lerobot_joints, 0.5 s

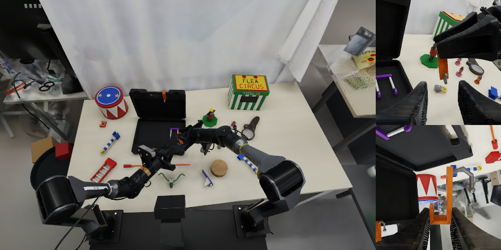R joints 22 91 -52 82 31 85, 320 -20 206, 38 75 -54, -86 51 10, 20. L joints -56 87 -20 -21 -52 -10, 255 28 191, 75 -62 -23, -53 -77 34, 32. Camera -112 -33 950, 54 -3 -84, -5 -100 0
{"right_j1.pos": 21.9, "right_j2.pos": 90.8, "right_j3.pos": -51.8, "right_j4.pos": 82.1, "right_j5.pos": 30.7, "right_j6.pos": 85.0, "right_grip.pos": 21, "left_j1.pos": -55.5, "left_j2.pos": 86.7, "left_j3.pos": -20.0, "left_j4.pos": -21.3, "left_j5.pos": -51.5, "left_j6.pos": -10.5, "left_grip.pos": 32}

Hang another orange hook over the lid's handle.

{"right_j1.pos": 25.9, "right_j2.pos": 88.0, "right_j3.pos": -50.5, "right_j4.pos": 87.4, "right_j5.pos": 23.6, "right_j6.pos": 93.8, "right_grip.pos": 10, "left_j1.pos": -55.5, "left_j2.pos": 86.7, "left_j3.pos": -20.0, "left_j4.pos": -21.3, "left_j5.pos": -51.5, "left_j6.pos": -10.5, "left_grip.pos": 33}
